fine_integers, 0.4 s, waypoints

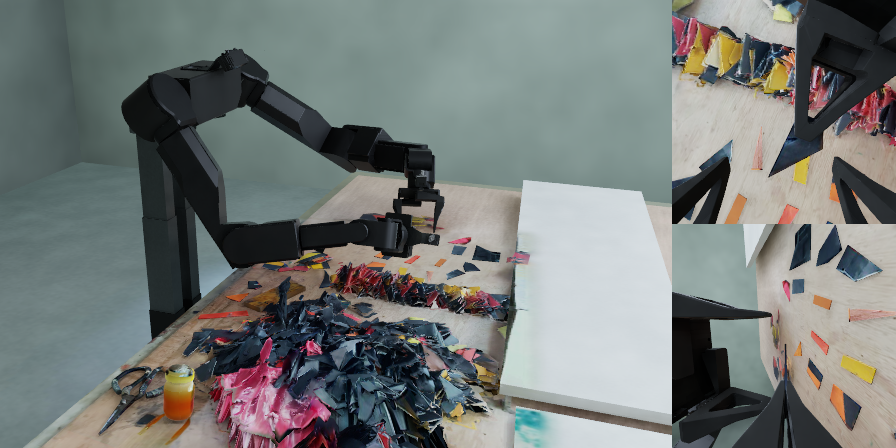R 536 32 121, 10 94 -34, 1 -34 -94, 1. L 547 73 131, 14 -56 -82, -96 -27 2, 79. Camera 980 -1734 812, -32 88 -34, 94 34 0
53629,3208,12105,-19154,624,-1042,103,54713,7259,13062,21426,-16041,6574,7857

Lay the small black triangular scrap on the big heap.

54472,-14126,14788,-20118,3701,-2371,0,57150,15255,12974,25263,-11419,7471,7952
